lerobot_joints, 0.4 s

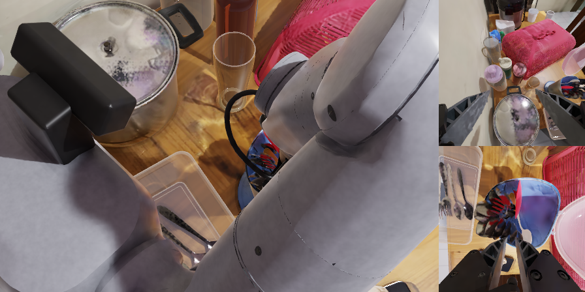R joints 57 -83 -66 -130 101 23 6, 304 -98 181, 18 0 -98, 98 -1 18, 13. L joints 62 49 -73 -124 -130 47 -8, 353 293 419, 54 -17 -82, -27 -96 2, 83. Camera -38 -258 971, 33 32 -89, 70 -72 0
{"right_j1.pos": 57.2, "right_j2.pos": -82.6, "right_j3.pos": -65.7, "right_j4.pos": -130.4, "right_j5.pos": 100.8, "right_j6.pos": 23.4, "right_j7.pos": 6.0, "right_grip.pos": 16, "left_j1.pos": 62.3, "left_j2.pos": 49.3, "left_j3.pos": -73.0, "left_j4.pos": -124.2, "left_j5.pos": -130.3, "left_j6.pos": 46.6, "left_j7.pos": -7.9, "left_grip.pos": 100}

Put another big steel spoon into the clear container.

{"right_j1.pos": 57.1, "right_j2.pos": -82.7, "right_j3.pos": -65.8, "right_j4.pos": -130.1, "right_j5.pos": 100.6, "right_j6.pos": 23.4, "right_j7.pos": 6.2, "right_grip.pos": 0, "left_j1.pos": 62.3, "left_j2.pos": 49.3, "left_j3.pos": -73.0, "left_j4.pos": -124.2, "left_j5.pos": -130.3, "left_j6.pos": 46.6, "left_j7.pos": -7.9, "left_grip.pos": 100}
